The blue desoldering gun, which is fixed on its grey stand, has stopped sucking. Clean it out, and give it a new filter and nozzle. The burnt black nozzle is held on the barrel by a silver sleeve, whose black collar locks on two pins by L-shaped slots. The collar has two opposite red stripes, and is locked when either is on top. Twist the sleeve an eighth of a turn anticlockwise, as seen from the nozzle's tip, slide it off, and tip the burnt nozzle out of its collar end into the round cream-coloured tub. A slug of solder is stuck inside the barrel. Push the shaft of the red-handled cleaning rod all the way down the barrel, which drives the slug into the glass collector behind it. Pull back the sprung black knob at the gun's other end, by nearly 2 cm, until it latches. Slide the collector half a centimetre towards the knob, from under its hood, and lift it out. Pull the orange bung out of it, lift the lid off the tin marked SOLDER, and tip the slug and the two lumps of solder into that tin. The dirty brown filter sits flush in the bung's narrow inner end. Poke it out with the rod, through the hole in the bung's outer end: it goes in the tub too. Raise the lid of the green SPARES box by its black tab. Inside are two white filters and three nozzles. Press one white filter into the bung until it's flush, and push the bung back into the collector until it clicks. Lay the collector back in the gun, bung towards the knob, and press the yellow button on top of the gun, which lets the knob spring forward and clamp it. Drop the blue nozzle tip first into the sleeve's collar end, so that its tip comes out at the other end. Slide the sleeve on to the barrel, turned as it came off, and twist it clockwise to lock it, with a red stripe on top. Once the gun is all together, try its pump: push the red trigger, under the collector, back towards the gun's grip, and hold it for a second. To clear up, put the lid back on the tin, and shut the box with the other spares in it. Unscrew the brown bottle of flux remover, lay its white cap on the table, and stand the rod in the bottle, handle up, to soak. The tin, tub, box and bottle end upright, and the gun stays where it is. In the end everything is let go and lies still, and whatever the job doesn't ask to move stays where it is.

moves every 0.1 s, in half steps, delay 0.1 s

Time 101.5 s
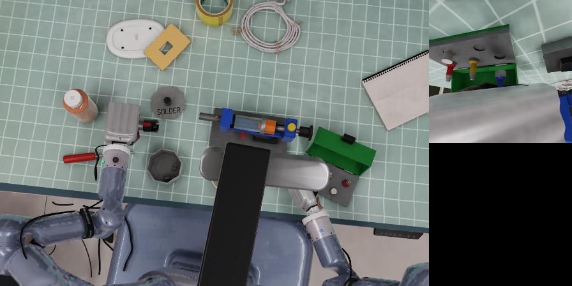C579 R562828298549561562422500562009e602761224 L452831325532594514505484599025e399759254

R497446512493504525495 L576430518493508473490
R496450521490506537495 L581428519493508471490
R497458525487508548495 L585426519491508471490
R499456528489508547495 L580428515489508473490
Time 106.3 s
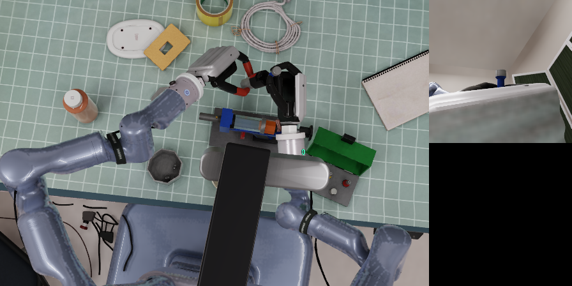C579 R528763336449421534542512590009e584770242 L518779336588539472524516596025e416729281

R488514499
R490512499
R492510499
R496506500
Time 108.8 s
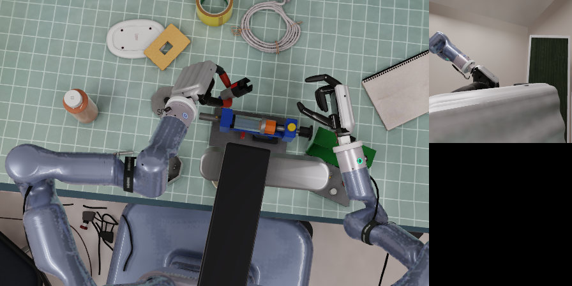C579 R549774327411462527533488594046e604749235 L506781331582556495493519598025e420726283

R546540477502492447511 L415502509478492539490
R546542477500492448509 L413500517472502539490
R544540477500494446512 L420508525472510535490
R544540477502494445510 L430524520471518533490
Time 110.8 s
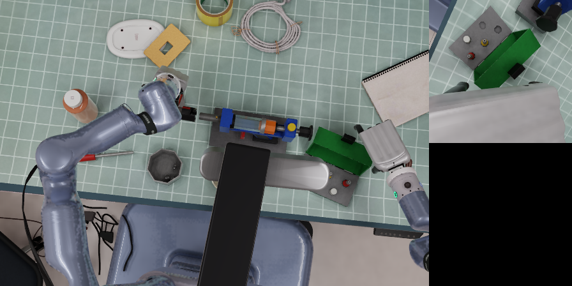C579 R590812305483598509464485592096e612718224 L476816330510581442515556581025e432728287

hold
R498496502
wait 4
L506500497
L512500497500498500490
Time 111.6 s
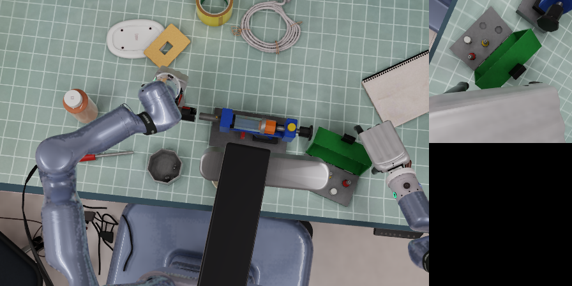C579 R590812305483598509464485592096e612717225 L476816330510581442514556581025e432728287

L514500497
L516500498
L514500498
L516500498
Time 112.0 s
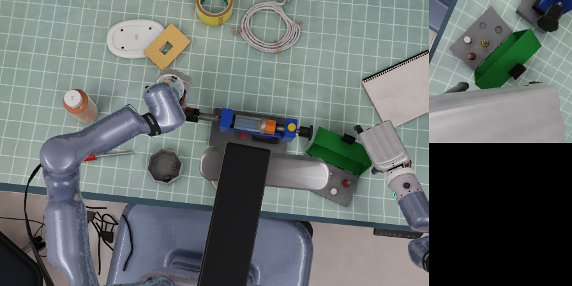C579 R590812305483598509464485592096e612717225 L478816330510581442513556581025e434728287

L510498499
L512498499
L514498498
L518498496
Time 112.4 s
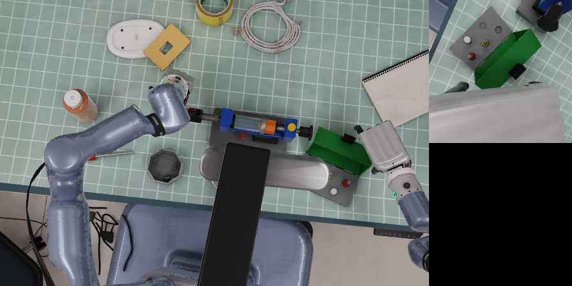C579 R590812305483598509464485592096e612717225 L480816329510581442513556582025e435728287

L512500497
L514500498
L516498498
L518498496
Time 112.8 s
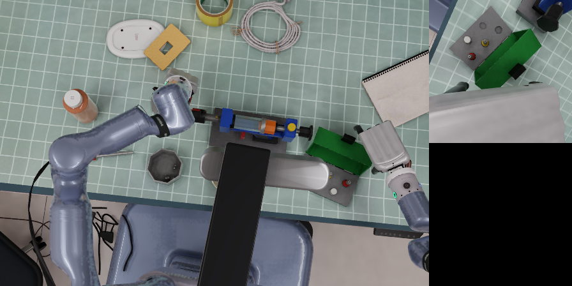C579 R590812305483598509464485592096e612717225 L482816329510581443513556582025e437728287

L512498497
L514500497
L516500496
L520498496
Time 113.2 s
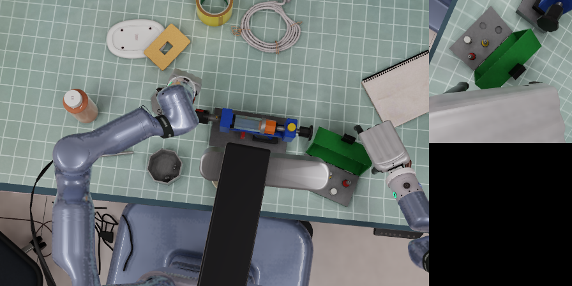C579 R590812305483598509464485592096e612717225 L484816329510581442513556582025e439728287

L512498499
L514498498
L516498496
L520498496
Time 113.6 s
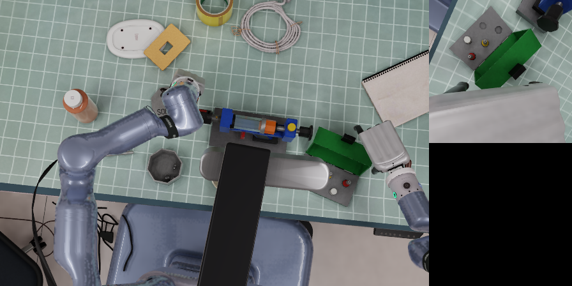C579 R590812305483598509464485592096e612717225 L486816328510581443513556582025e441728287

L512498499
L514498498
L516498496
L518500496
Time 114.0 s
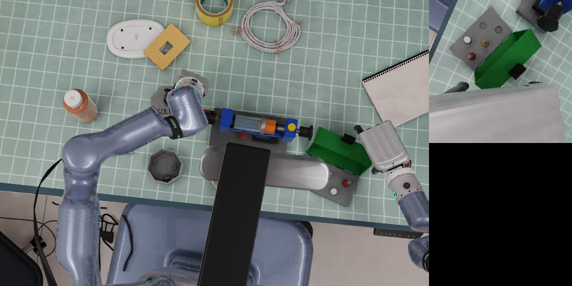C579 R590812305483598509464485592096e612717225 L488816328510581443513556582025e443729287

L516500496
L516498496
L514498497
L508500499
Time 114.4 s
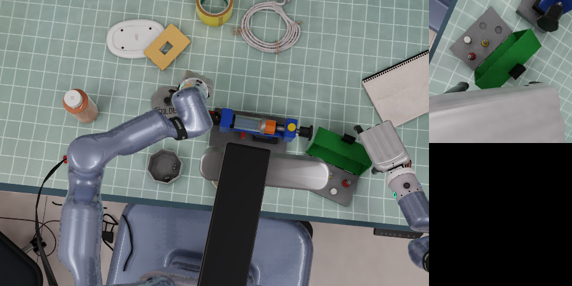C579 R590812305483598509464485592096e612717225 L491816328510581443513556582025e445729287

L504500500
L504498500
L504498498
L504500500
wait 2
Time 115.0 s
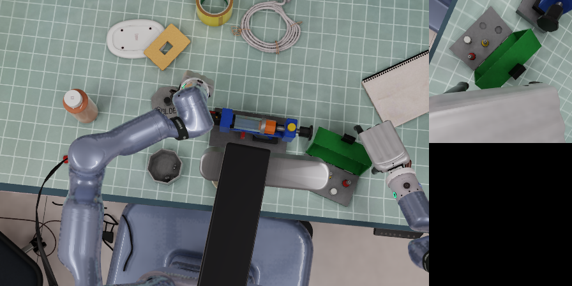C579 R590812305483598509464485592096e612717225 L491816328510581442513556582025e445729287

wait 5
L502498498512500499490
L502498498522500498490
L500498498526504497490
L500500498526504495490
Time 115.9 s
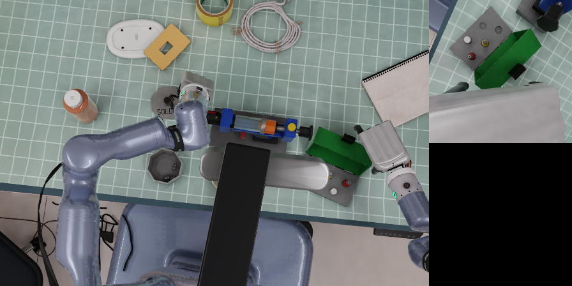C579 R590812305483598509464485592096e612717225 L491816328512586451512547587025e442728287

L500500498526504497490
L500498498526502497490
L500500498528502497490
L500500498528504497490
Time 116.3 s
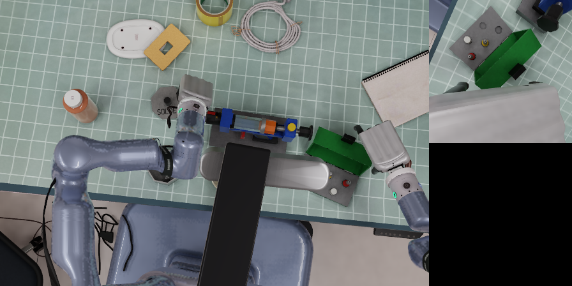C579 R590812305483598509464485592096e612717225 L491816327515594469513530595025e438729287

L500500498526504497490
L500500498526502497490
L500500498526502497490
L500500498526502497490
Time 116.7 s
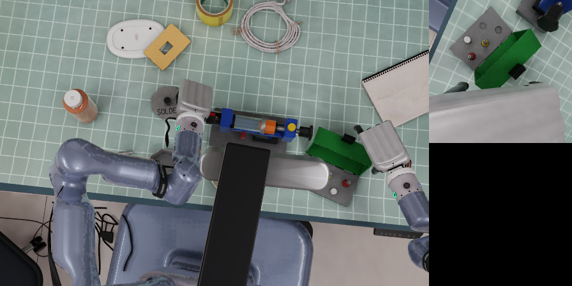C579 R590812305483598509464485592096e612717225 L491816327517598487515511598025e438735286

L500500498528502497490
L500500498528502497490
L500500498524500495490
L500500500522500496490
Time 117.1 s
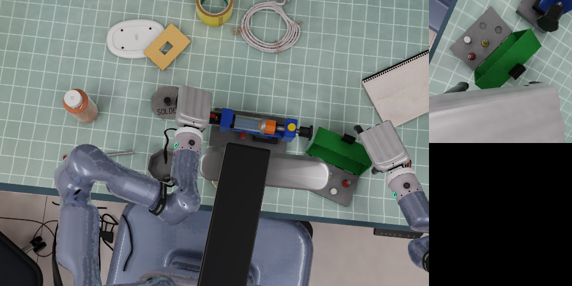C579 R590812305483598509464485592096e612717225 L491816327520598505515492598025e440742285

L500500500520502498490
L500500500518502498490
L500500500510500499490
hold
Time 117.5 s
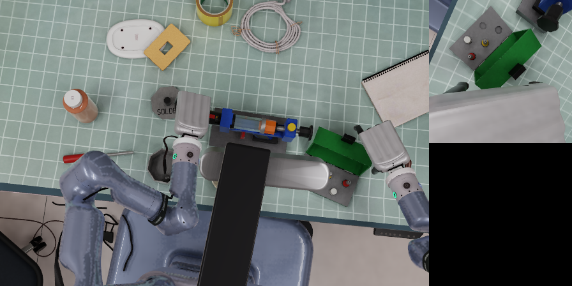C579 R590812305483598509464485592096e612717225 L491816327522596518515479596025e442747283

hold
hold
L500498500
L498496498
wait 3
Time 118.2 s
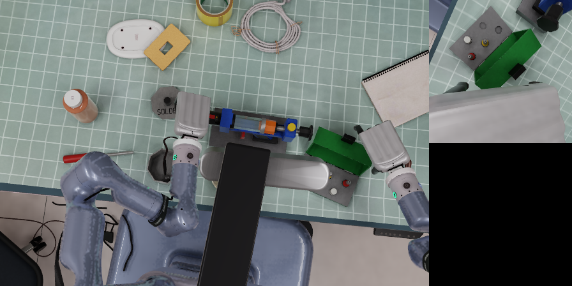C579 R590812305483598509464485592096e612717225 L491815327522596518515479596025e442748283

hold
L500498500500500500525
L500496500500500500525
L498496500500500500516
L496496502500500500505
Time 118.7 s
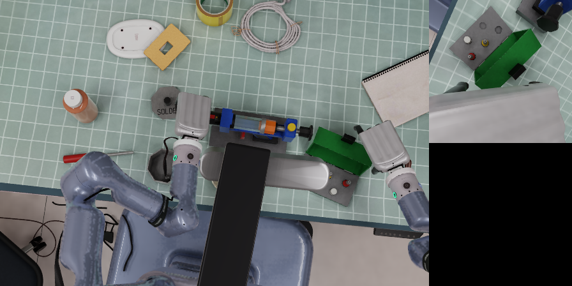C579 R590812305483598509464485592096e612717225 L491815326522596517515479597038e442748283

hold
hold
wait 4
R500522498 L494468497500504502500
R497544494 L489434493500508504500
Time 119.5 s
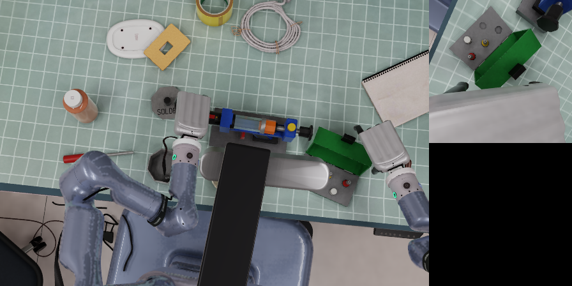C579 R590813305483598510464485592096e612718225 L491814326522596517516479596039e441745284

R494550485 L494424505499522508516
R494540483 L503434514495536513516
R489512471 L508446515500548518521
R483490458 L511452511504556522516
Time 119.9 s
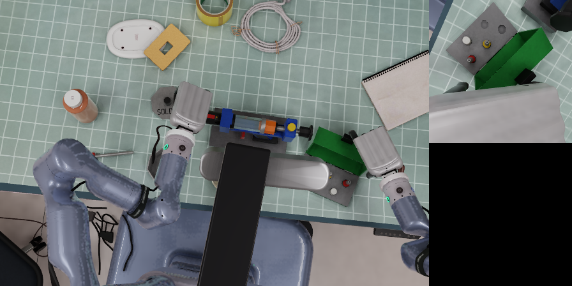C579 R589820303483598510464484592096e612724224 L491801327517598511537483591055e432730286

R480488448 L506474497508554519515
R480490446 L501486492512548515510
R480494446 L500504482514544515511
R480498446 L502506480517544512509
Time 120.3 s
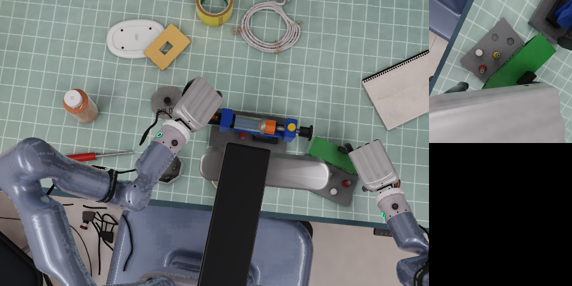C579 R585817294483598510463484592096e613721219 L493796326509599513570484570071e421717284

R480502446 L499512474519546512511
R480506448 L497514474521548512508
R478512448 L499518472521548512510
R478516450 L497520472524548514508e479502488
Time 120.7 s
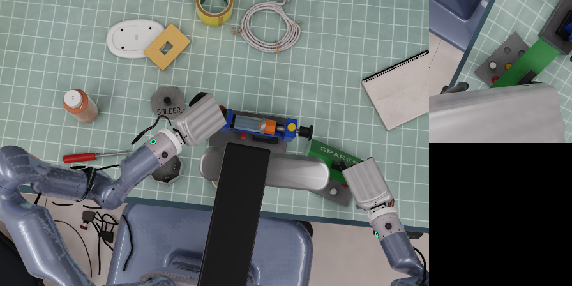C579 R580817284484598510463485592097e614721213 L494797320509596525590482539082e413718280

R478524450 L497522474524544514509e491502495
R479526454 L497524476524540516507
R479532456 L501528476524534514509
R482534460 L503532475526530513507
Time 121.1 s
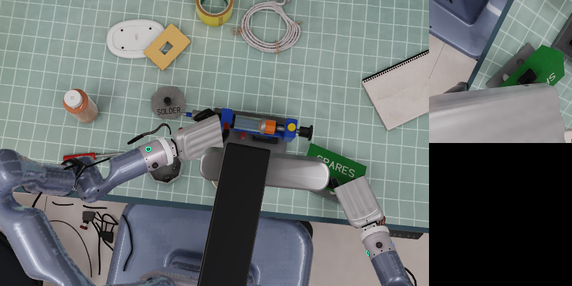C579 R576821274483598510463485592097e614726208 L494801315509592538599487507093e411720279

R486538465 L507548475532522517500
R489536471 L509566475538514518500
R492532479 L511572475530500513500
R494528483 L510568481525490509500
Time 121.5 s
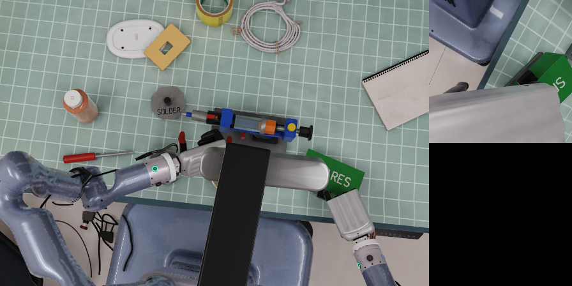C579 R573828268483598509464485592097e614733204 L495811311505579561600501491096e412731279

R497516490 L510560485523488506500
R500506496 L513554487523490504500
L507532491512494503500
L503512492
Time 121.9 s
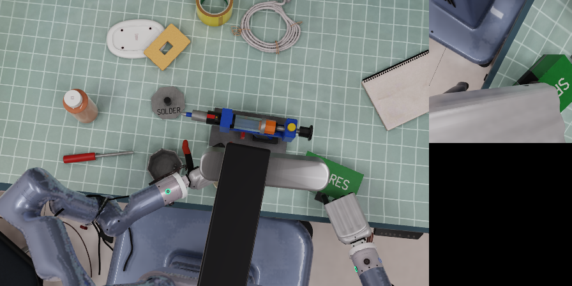C579 R573831266483598510464485592097e613736203 L497822309496566575600508498096e414749275

hold
hold
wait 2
R501462506498498500500 L508510515
R499422512496496502500 L513520529
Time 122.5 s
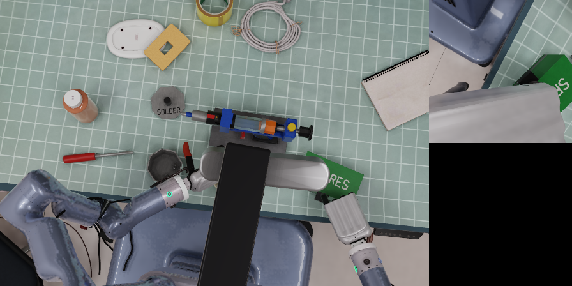C579 R573830266483598509464485592097e613734205 L497824309495566575600508499096e415751274

R498418553493488507488 L518520536
R497440581487482511488 L520520534
R494450595493484507489 L519514524
R492456593496490500494 L517508512
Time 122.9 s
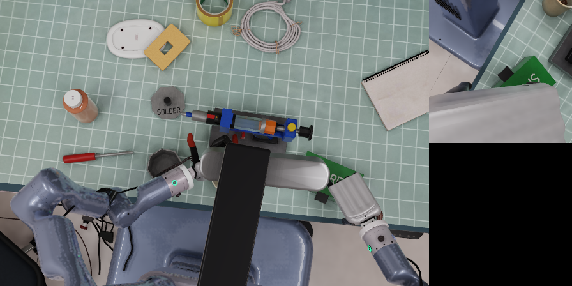C579 R572816277474597500459489590087e613718214 L500828315495567575600508500096e419753275

R486460590496494500493 L518504502
R484458590 L518502500
R481458589500498498494 L516500498
R479458589 L514500498
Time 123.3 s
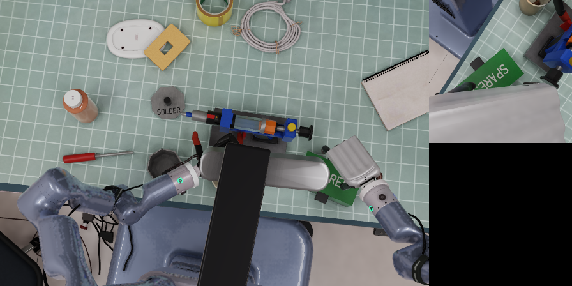C579 R569809295474597496456492589077e610710226 L503829316495566575600508499096e422754276

R479460587502500500495 L514500498
R479464583504500498500 L514498498
R475466583508500495500 L510498499
R469466586509500493500 L508498499
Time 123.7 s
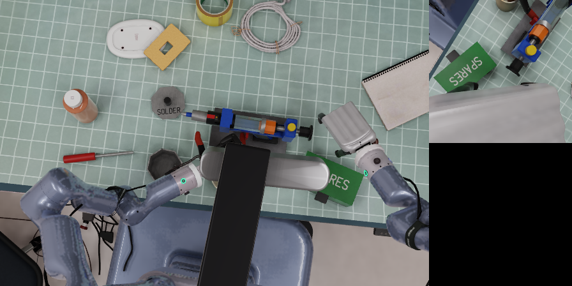C579 R566801313476597498456491589070e606707235 L504829316495566575600508500096e423755276

R468472574511502495500 L508498497
R470480560511502495500 L508498497
R483492530506502497500 L508498497
R491494511 L508498497
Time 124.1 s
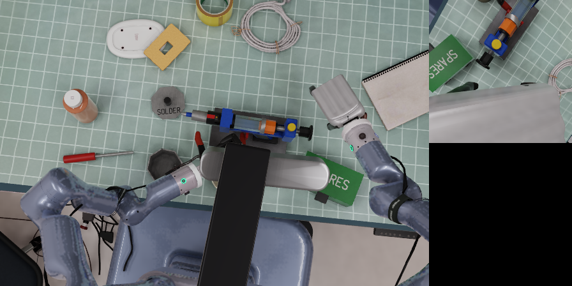C579 R562797326481598505457487589070e601707243 L504829316495566575600508500096e423755276

L508498497
R496498500 L508498497
R496496500 L508498497
R496496500 L508498497
R496498500 L508498497
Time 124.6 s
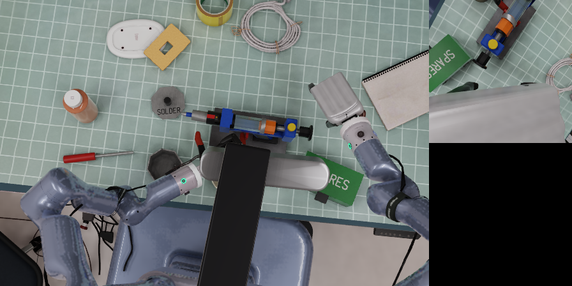C579 R561797327481598506457487589070e600706244 L504829316495566575600508500096e423755276

L508498497
L508498497
L508498497
L508498497
L508498497
L508498497
L508498497
L508498497
L508498497
L490498499
L470496501
L465480478500502498500
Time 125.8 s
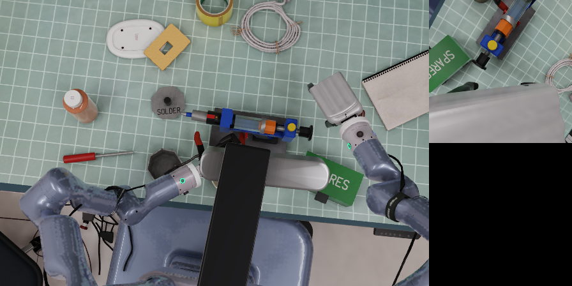C579 R561797327481598506457486589070e600706244 L503829316495567574600508500096e422754276

L473466453
L475444454487498489490
L470426469476494480490
L462414502467486477479
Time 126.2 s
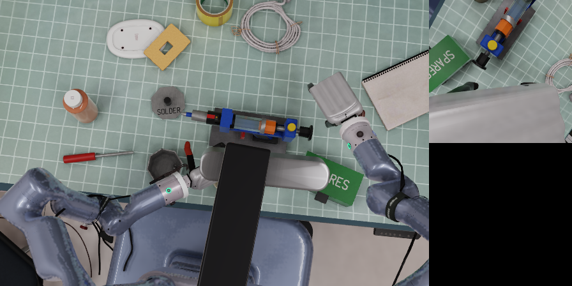C579 R561797327481598506457486589070e600706244 L497820308499572570600502500093e413747275

L460416520459482474484
L459438547464480482484
L458464559467480492490
L456484573463476496488
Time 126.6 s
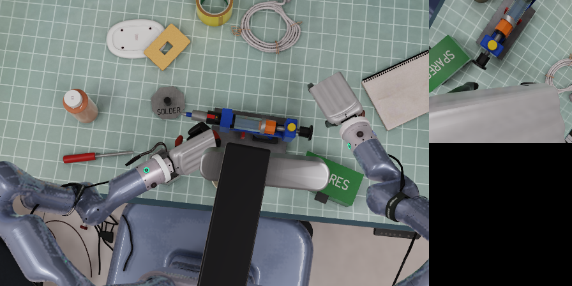C579 R561797327481598506457486589070e600706244 L489807313504589545598487516066e406730275

L455492585462472498491
L453506586464472498487
L456514579466474498491
L457538569463472496500
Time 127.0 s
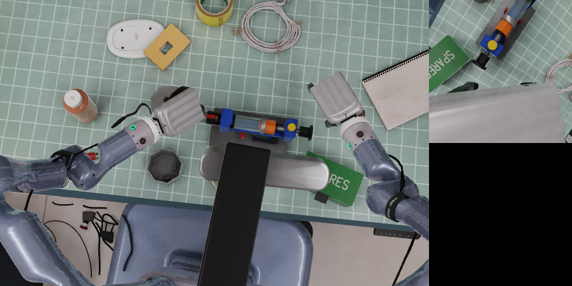C579 R561797327481598506457486589070e600706244 L480807328503599516591491539047e407719277

L459552565465468492500
L463572546469470489500
L469580532473474489500
L476576519477478490500
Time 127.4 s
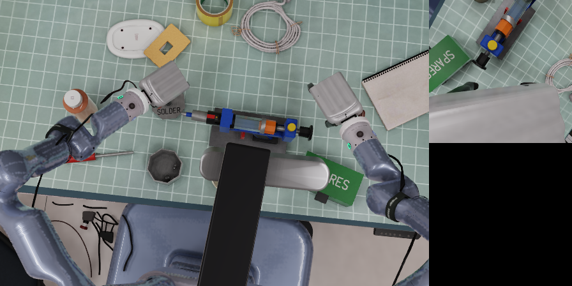C579 R561797327481598506457486589070e600706244 L473818340512599490579496562045e411724279

L478566517483482494500
L491534509492490497500
L498512502
hold
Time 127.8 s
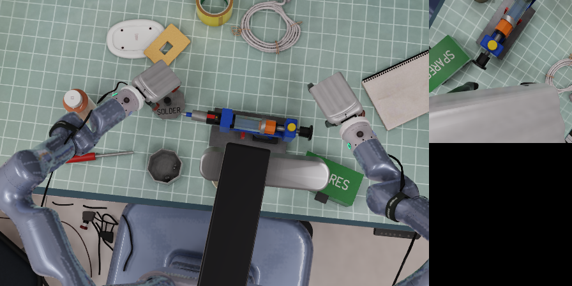C579 R561797327481598506457486589070e600706244 L469829342518597481571500570045e415732280

hold
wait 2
L502512502500502500495
L502526502502502500495
L500534500
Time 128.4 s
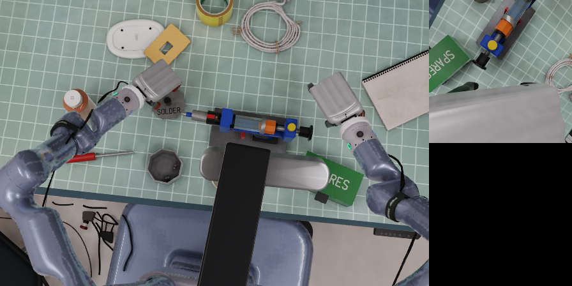C579 R561797327481598506457486589070e600706244 L469830343519597482571500570043e416734281

L500534498
L500530498
L500528498
L500524498500500500494
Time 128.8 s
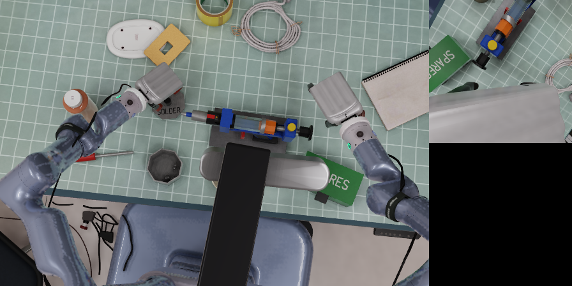C579 R561797327481598506457486589070e600706244 L470836343518597482572499570041e418740280

L498522498500500502494
L498514498500502500464
L498506498500502500466
L498500498500500502486
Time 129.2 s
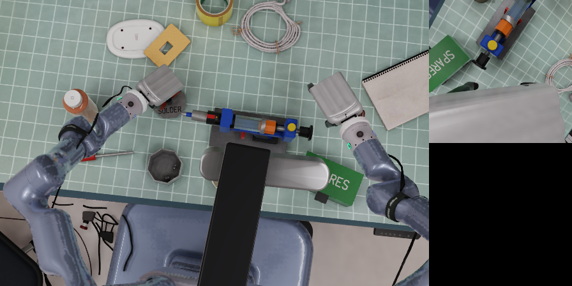C579 R561797327481598506457486589070e600706244 L470840343518597482572499570017e420743280

L500500498500500500486
L500502498500500500486
hold
hold
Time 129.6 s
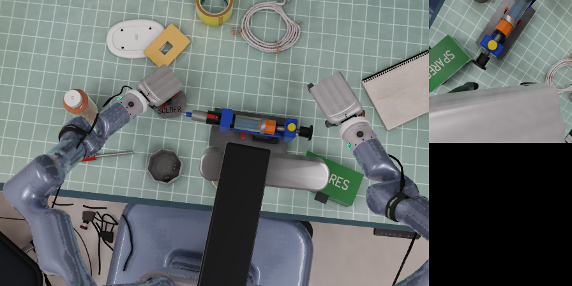C579 R561797327481598506457486589070e600706244 L470840343518597483572499569017e419742280

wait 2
L498476496
L498450496498500500490
L493438487496502498490
L485444475496506500490
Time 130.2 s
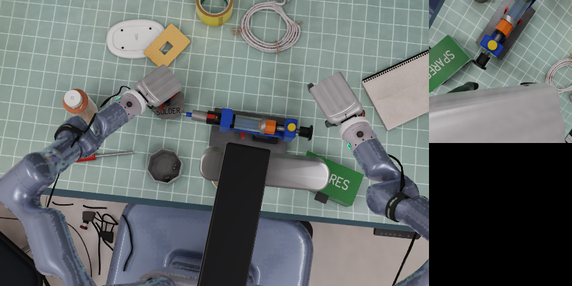C579 R561797327481598506457486589069e600706244 L469834341517597481572501569017e416737280

L477458450492510503490
L469466433490512503490
L475470420494514497490
L483472417497514492490
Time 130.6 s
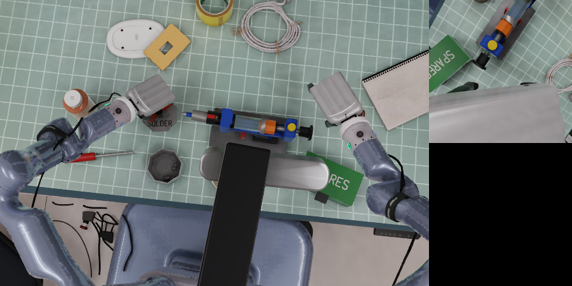C579 R561797327481598506457486589069e600706244 L465826329515595474577505563017e410725279

L501480413501516490490
L515484412505518491490
L521490417506516497490
L522492427508514501490
